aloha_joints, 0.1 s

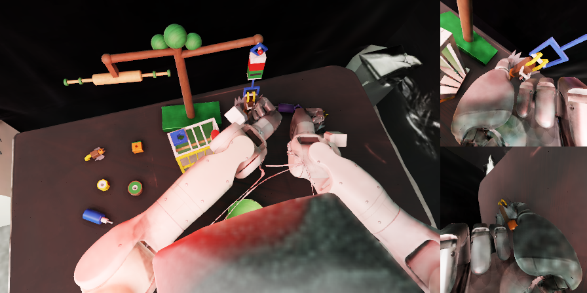R joints 20 -35 61 100 127 45 26, 455 -345 78, 23 -85 -48, -96 -26 0, 38, tips -46 -74 199, -42 -119 199, -23 -78 100, -3 -80 92, 15 -86 82. L joints 60 -3 20 72 121 -1 28, 541 -147 142, 96 0 -28, -5 -98 -17, 46, tips -47 75 196, -46 130 198, -19 78 98, 0 79 93, 19 85 82. Camera 190 34 806, 35 -10 -93, -27 -96 0
[1.041, -0.060, 0.346, 1.251, 2.107, -0.026, 0.487, 0.48, -0.047, 0.075, 0.196, -0.046, 0.130, 0.198, -0.019, 0.078, 0.098, 0.000, 0.079, 0.093, 0.019, 0.085, 0.082, 0.353, -0.611, 1.064, 1.753, 2.211, 0.789, 0.450, 0.40, -0.046, -0.074, 0.199, -0.042, -0.119, 0.199, -0.023, -0.078, 0.100, -0.003, -0.080, 0.092, 0.015, -0.086, 0.082]

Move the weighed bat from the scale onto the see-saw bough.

[1.045, -0.057, 0.348, 1.241, 2.109, -0.031, 0.482, 0.45, -0.047, 0.075, 0.197, -0.047, 0.131, 0.198, -0.019, 0.078, 0.098, 0.000, 0.079, 0.093, 0.019, 0.085, 0.082, 0.353, -0.611, 1.064, 1.753, 2.211, 0.789, 0.451, 0.39, -0.046, -0.074, 0.199, -0.043, -0.119, 0.199, -0.023, -0.078, 0.100, -0.003, -0.080, 0.092, 0.015, -0.086, 0.082]
